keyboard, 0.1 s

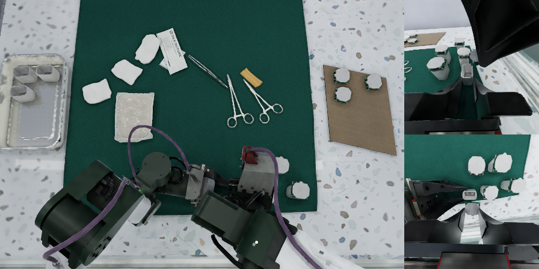R 77 755 30, 8 87 48, 99 -2 -14, 34. L 54 813 61, 98 7 -17, -17 0 -99, 27. Camera 843, -2 97 24, 100 2 0

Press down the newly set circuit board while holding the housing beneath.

R> f5 w7 x11 L> x13
